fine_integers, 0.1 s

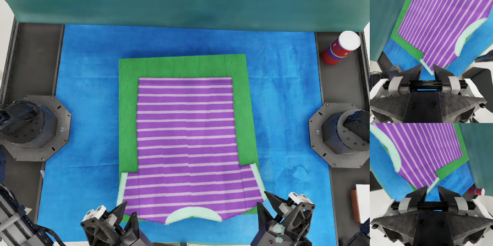R -194 -175 168, 61 31 -73, 78 -39 49, 27. L -222 148 177, 64 -21 -74, -69 -57 -44, 27. Camera -157 33 816, 23 -2 -97, 2 -100 2
-19379,-17504,16793,22727,16600,10958,2728,-22236,14751,17737,-24406,13791,-10641,2746

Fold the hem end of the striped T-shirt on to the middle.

-18930,-17456,17524,24393,15041,9321,2905,-21286,15117,17796,-25808,11728,-8936,2862
